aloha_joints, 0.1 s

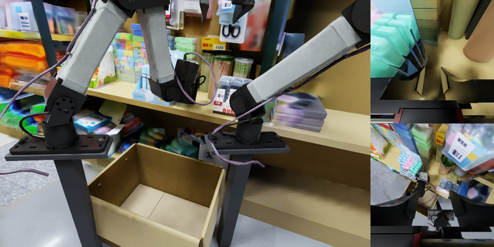R joints 40 47 73 -66 31 23, 192 -169 309, 83 2 -55, 3 -100 1, 87. L joints -59 126 47 63 -49 -6, 337 -97 21, 97 -17 -19, -19 -98 -11, 44. Camera -416 -4 285, 88 -12 -46, -11 -99 5
[-1.037, 2.199, 0.823, 1.092, -0.849, -0.105, 0.51, 0.691, 0.822, 1.281, -1.156, 0.541, 0.399, 1.00]

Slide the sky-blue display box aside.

[-0.942, 2.140, 0.727, 1.156, -0.726, -0.045, 0.51, 0.691, 0.822, 1.281, -1.156, 0.541, 0.399, 1.00]
